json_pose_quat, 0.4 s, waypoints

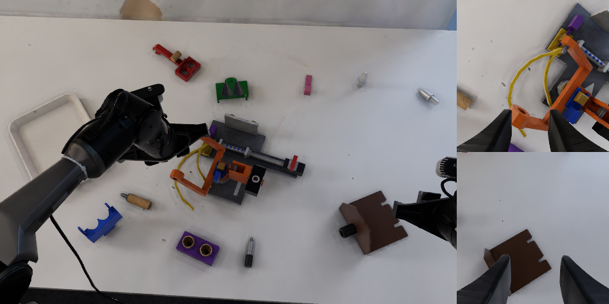R 225 -316 249, 61 -8 -79, -11 -99 2, 38. L 325 123 170, 21 -10 -97, 29 -95 16, 30. Camera -1 -14 873, 43 4 -90, 6 -100 -2
{"right": {"position": [0.225, -0.316, 0.249], "rotation": [0.025, 0.944, -0.048, 0.325], "gripper": 0.038}, "left": {"position": [0.325, 0.123, 0.170], "rotation": [0.064, 0.981, 0.153, 0.098], "gripper": 0.030}}

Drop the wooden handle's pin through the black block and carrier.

{"right": {"rotation": [0.025, 0.944, -0.049, 0.324]}, "left": {"position": [0.326, 0.154, 0.179], "rotation": [0.062, 0.899, 0.409, 0.142], "gripper": 0.029}}
